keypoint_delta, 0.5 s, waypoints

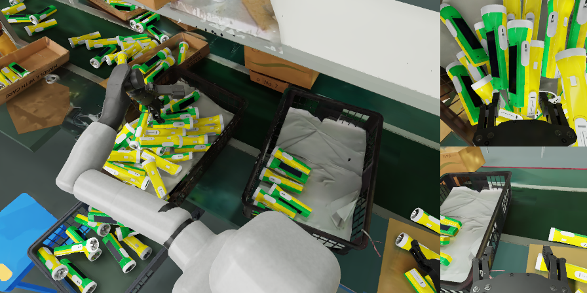R 565 772 181, 20 32 93, 97 8 -24, 72. L -222 861 711, 20 94 28, 14 26 -96, 56. Camera 1030, 1 84 54, 100 -1 0

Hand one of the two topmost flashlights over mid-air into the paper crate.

R501500500498500499498500501 L490503503498503493497502502
